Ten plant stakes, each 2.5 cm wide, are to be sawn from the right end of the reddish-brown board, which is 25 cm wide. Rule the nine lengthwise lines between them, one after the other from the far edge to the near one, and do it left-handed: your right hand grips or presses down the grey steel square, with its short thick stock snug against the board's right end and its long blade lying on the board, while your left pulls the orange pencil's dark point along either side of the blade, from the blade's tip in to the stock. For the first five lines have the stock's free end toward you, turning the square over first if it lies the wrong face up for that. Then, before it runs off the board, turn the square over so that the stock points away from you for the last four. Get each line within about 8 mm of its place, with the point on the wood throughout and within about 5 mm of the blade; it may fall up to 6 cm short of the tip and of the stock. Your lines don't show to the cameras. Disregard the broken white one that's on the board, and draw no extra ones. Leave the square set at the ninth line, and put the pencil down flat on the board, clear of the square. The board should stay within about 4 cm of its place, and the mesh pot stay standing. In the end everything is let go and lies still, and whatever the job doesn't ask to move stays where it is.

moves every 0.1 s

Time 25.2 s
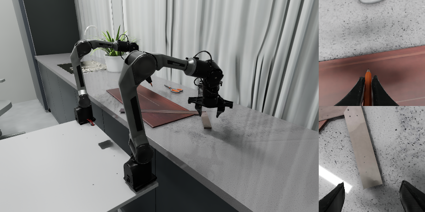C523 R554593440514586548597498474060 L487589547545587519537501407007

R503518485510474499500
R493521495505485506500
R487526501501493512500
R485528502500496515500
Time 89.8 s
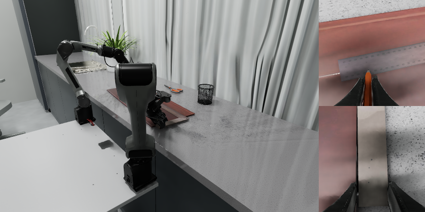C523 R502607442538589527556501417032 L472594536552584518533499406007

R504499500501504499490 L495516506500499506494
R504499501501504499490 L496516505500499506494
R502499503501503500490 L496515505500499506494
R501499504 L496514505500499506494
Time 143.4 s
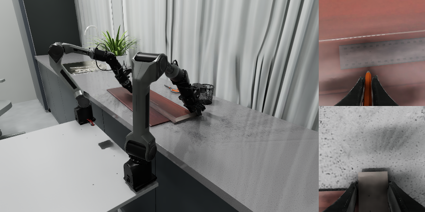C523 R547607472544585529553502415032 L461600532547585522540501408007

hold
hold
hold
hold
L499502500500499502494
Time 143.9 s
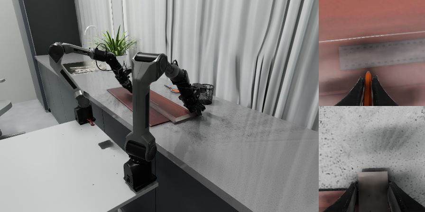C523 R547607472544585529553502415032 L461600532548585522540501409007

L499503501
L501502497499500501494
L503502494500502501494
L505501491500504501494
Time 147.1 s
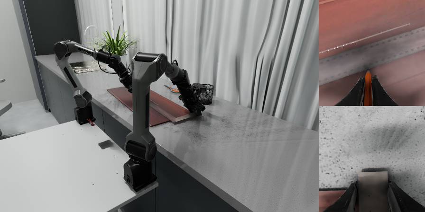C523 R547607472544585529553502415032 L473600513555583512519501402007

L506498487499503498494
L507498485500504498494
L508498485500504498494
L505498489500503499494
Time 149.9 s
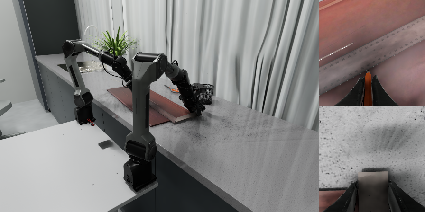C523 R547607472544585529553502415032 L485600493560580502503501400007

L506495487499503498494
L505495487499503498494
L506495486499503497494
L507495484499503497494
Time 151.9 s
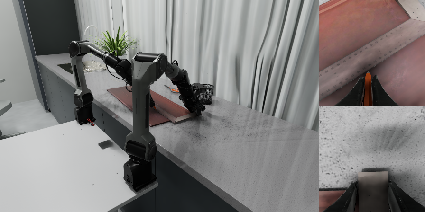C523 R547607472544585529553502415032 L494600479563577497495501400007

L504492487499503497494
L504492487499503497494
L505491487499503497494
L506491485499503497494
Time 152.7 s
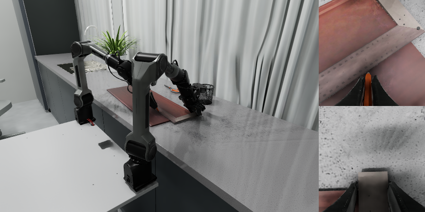C523 R547607472544585529553502415032 L497600474564576495492500400007

L505490485499502497494
L506490484499502497494
L504490488499502497494
L503490489499502497494
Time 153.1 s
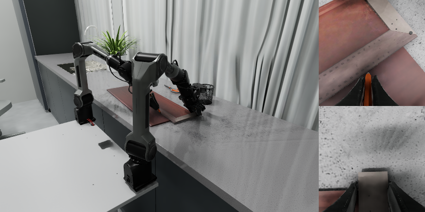C523 R547607472544585529553502415032 L499600471565576494491500400007

L503490488500502497494
L505489485499503497494
L505489485499503497494
L503489488499502497494
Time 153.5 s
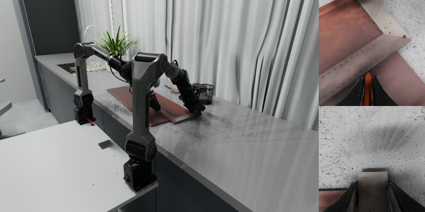C523 R547607472544585529553502415032 L501600468566575494490500401007

L503485490499502496494
L503482492499501496494
L503479493499501495494
L502479495499501495494
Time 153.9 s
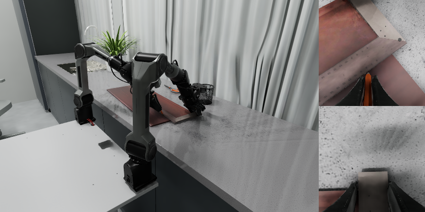C523 R547607472544585529553502415032 L502600466566575493489500401007

L500480497499501496494
L500480498499501496494
L500480498499501495494
L500480498499501495494
L500480498499501496494
L500481498499501496494
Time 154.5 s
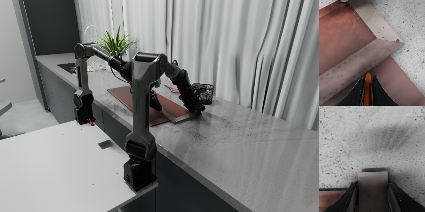C523 R547607472544585529553502415032 L502598465567574493489500401007

L500484500499501496494
L499490500
L499495501
hold
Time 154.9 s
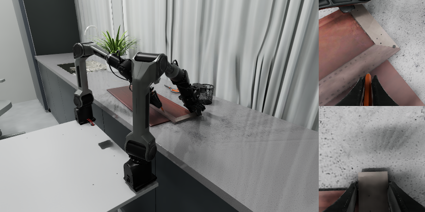C523 R547607472544585529553502415032 L502595465569572491489499401007

hold
hold
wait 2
R502499498 L489502515501497502494
R504497496501500500490 L478502529501494503494
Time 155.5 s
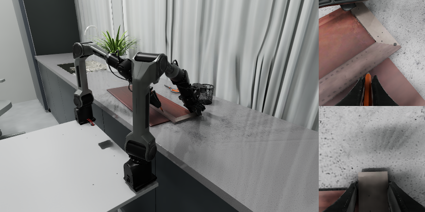C523 R547607472544585529553502415032 L500595466568572492489500401007

R504497496 L462502551500489505494
R504498496 L452503567500485506494
R504498497 L447504575500482508494
R505498497 L444506575499482509494
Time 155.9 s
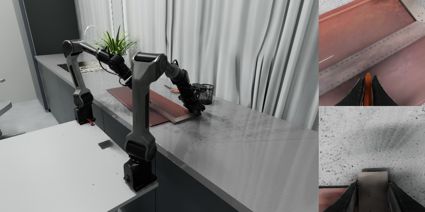C523 R546607471543585529554502416032 L484592488566575502503500400007

R499497494 L443508574500483509494
R493497491 L442510573500484510494
R488497489502501498490 L444512571500483510494
R486497491503500498490 L446514568499483511494
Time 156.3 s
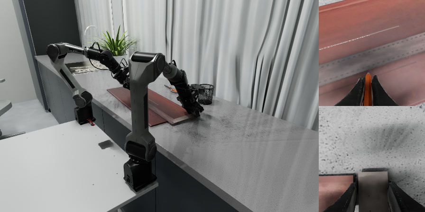C523 R543607468543586529553502415032 L465591514561578515523501403007

R491497497503500498490 L457521559498482510494
R496496502503499498490 L466527550497483509494
R501499504502500498490 L482524527496488507494
R502501503501500497490 L493517511496494505494
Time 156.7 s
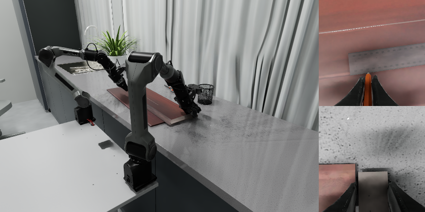C523 R541606467544585530554502416032 L454596529552581525538504408007

R502502503 L502511501496498503494
R502501503 L503510499496498502494
R502502502 L503510498496498502494
R502502501 L504510498496498502494
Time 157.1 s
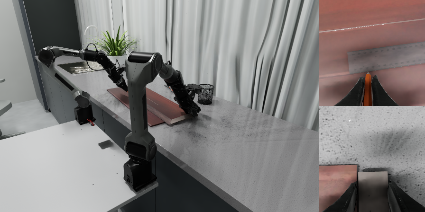C523 R541606467545584531554502416032 L454596529552582524538503408007

R502503502 L503508499497498502494
R501503504499500500490 L502507500497498502494
R500502505 L501504500
R499502505 L501502500
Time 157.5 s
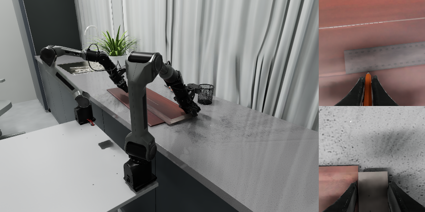C523 R541606468545584531554502416032 L454598529550583523540501408007

R499502504
R500502503
R501502502
R501502502
R501502502
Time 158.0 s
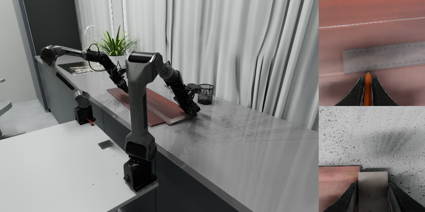C523 R541606468545584531554502416032 L454598529550583523540501408007

R501502502
R501502501
hold
hold
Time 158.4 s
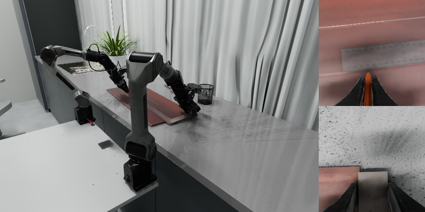C523 R541606469545584530554501416032 L454598529550583523540501408007

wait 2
L500502499
L500504499
L500506499500501500494
L500508499
L499507499
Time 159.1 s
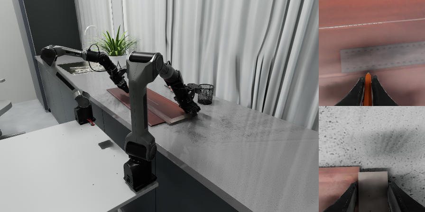C523 R541606469545584530554501416032 L455599529551583523540501409007

L499506499
L499504499
L498504499
L498504499
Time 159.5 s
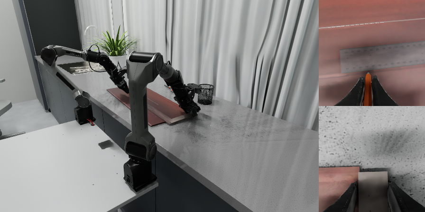C523 R541606469545584530554501416032 L455599529551583523540501408007

L498504499
L499502499
L499502499
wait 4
L500499500
L502496500501500500494
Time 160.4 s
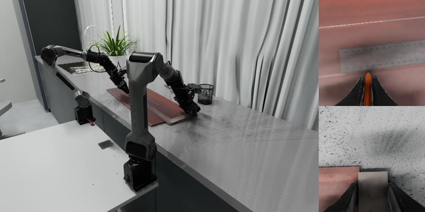C523 R541606469545584530554501416032 L455600529551583523539501408007

L504496497501502499494
L506497493500503499494
L507497491499503499494
L508497490499503498494
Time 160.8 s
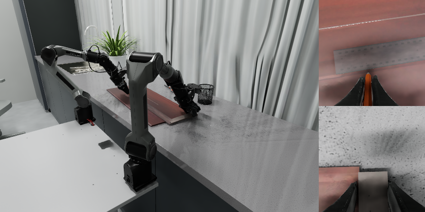C523 R541606469545584530554501416032 L456600527552583521535502406007

L507497493
L507496493499501498494
L507496493500502499494
L509496492500502498494
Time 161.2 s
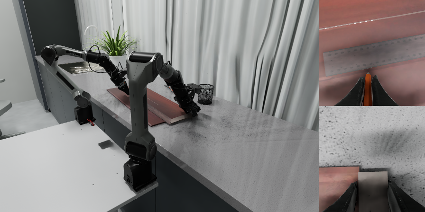C523 R541606469545584530554501416032 L457600524553583519532501405007

L509496491500503498494
L508496494
L508496495500502498494
L508496494
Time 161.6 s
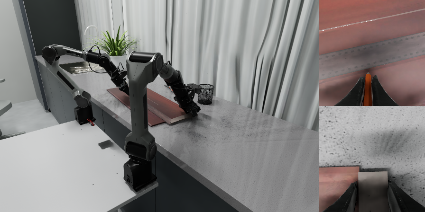C523 R541606469545584530554501416032 L459600521555582517528501404007

L509496492500502498494
L509496491500503498494
L508496494
L508496494500502498494
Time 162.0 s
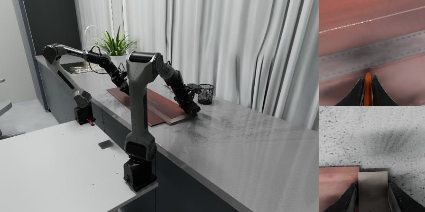C523 R541606469545584530554501416032 L461600518556581515525501403007

L508495493500502498494
L509495491500502498494
L510495491500502498494
L508495494
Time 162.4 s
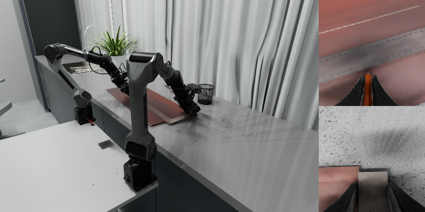C523 R541606469545584530554501416032 L463600515557581513521501402007

L508495494500502498494
L509495493
L510495491500503498494
L510495491500503498494
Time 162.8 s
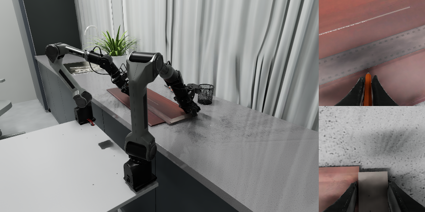C523 R541606469545584530554501416032 L464600513558581511518501402007

L508495494
L508495493
L509495492500502498494
L510494491500502497494
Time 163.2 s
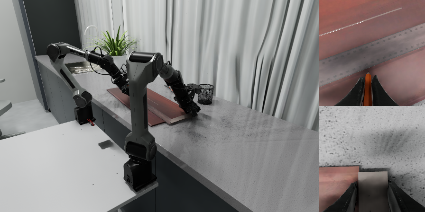C523 R541606469545584530554501416032 L466600510559580510515501401007

L511494490500503497494
L509494493
L509494493
L509494493500501498494
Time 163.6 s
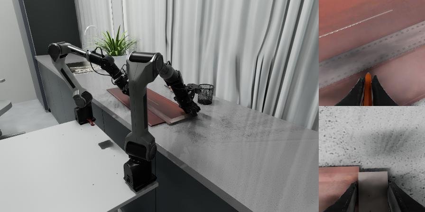C523 R541606469545584530554501416032 L467600507560580508512501401007

L510494491500502497494
L510494490500502497494
L509494493
L509494494500501498494
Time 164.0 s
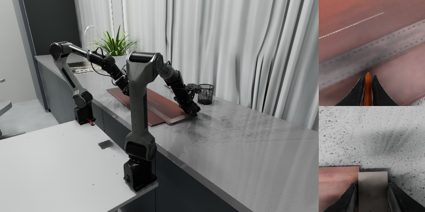C523 R541606469545584530554501416032 L469600504560579506510501400007

L509493493500502498494
L510493490500502497494
L510493489500502497494
L508493493499501497494
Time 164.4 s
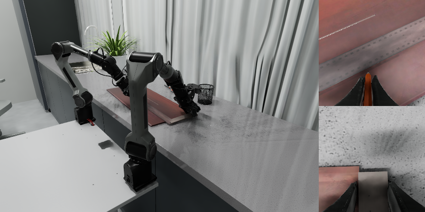C523 R541606469545584530554501416032 L471600501561579505507501400007

L509493493499501497494
L509493492500502497494
L510492490500502497494
L511492490500502497494
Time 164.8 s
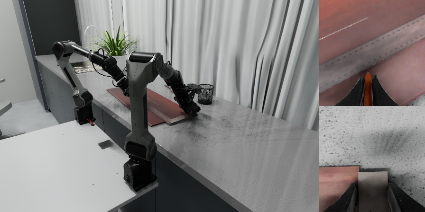C523 R541606469545584530554501416032 L472600499562579503504501400007

L509493493499501497494
L509492493499501497494
L509492492500501497494
L510492490500502497494
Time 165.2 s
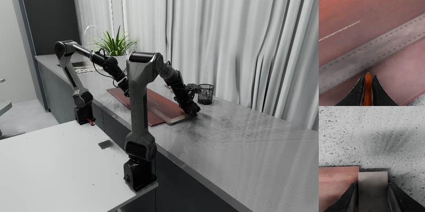C523 R541606469545584530554501416032 L474600496562578502502501400007

L511492489499502497494
L509492493499501497494
L509491493499501497494
L509491491499501496494
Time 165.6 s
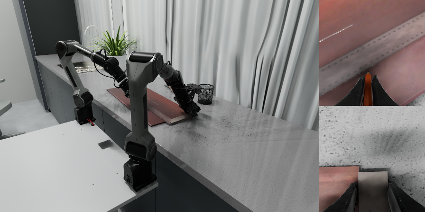C523 R541606469545584530554501416032 L476600494563578500500501400007

L510491489499501496494
L511491489499501496494
L509491493500501497494
L509491493500501497494
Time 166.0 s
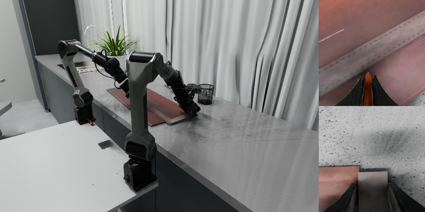C523 R541606469545584530554501416032 L478600491563577499498500400007

L509490492500501496494
L510490490499502496494
L510490489499502496494
L509490492499501497494
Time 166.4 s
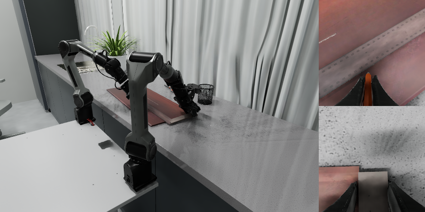C523 R541606469545584530554501416032 L479600488564577497495500400007

L509490492499501497494
L509489491499501496494
L510489490499501496494
L510489489499501496494
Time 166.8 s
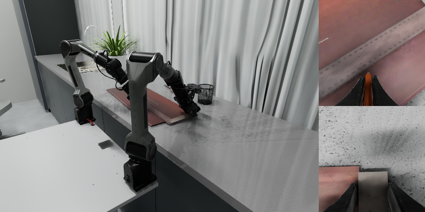C523 R541606469545584530554501416032 L481600485564577496494500400007

L509489493499501496494
L509489493499501496494
L509488491500501496494
L510488489500501496494
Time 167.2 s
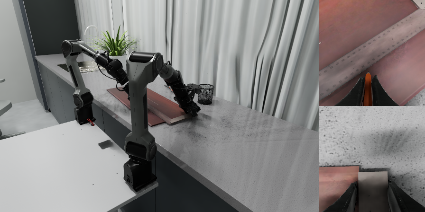C523 R541606469545584530554501416032 L483600482565576495492500400007

L510488489499501496494
L508488494499500496494
L508488493499500496494
L509487492499501495494
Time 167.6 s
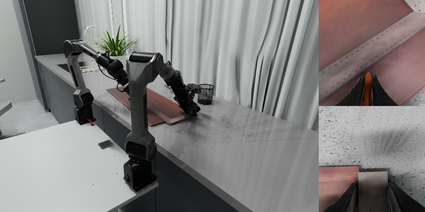C523 R541606469545584530554501416032 L484600479565576494491500400007

L510487490499501495494
L511487489499501495494
L509487492499501496494
L509487493499501496494
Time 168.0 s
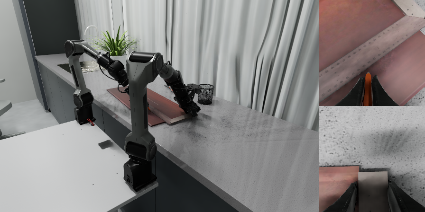C523 R541606469545584530554501416032 L486600477566575493489500401007

L509486492499501496494
L509486490499501496494
L510486489499501495494
L508486493499500495494
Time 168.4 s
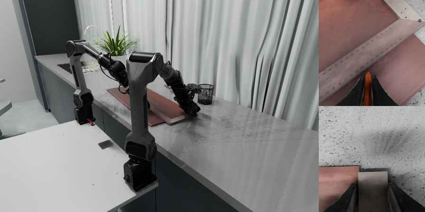C523 R541606469545584530554501416032 L488600474566575492488500401007

L508485493499500495494
L509485492498501496494
L510485490498501495494
L510484489499501495494
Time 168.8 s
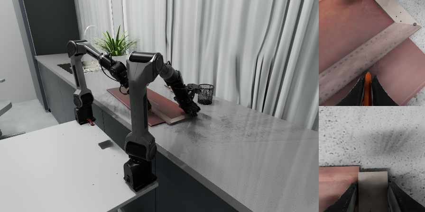C523 R541606469545584530554501416032 L490600471567574491487500401007

L508484492499501496494
L508484492499501496494
L508484492499501495494
L509483491498500495494
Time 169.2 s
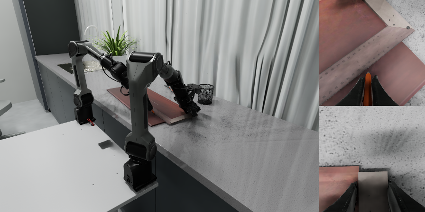C523 R541606469545584530554501416032 L491600468567574490485500401007

L509483490498500495494
L508483493498500495494
L508483493499501495494
L509483492499501495494
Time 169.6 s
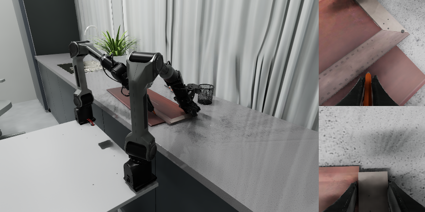C523 R541606469545584530554501416032 L493600465567573490485500401007

L509482490499501495494
L509482490498500495494
L508481492498500495494
L508478495498500494494
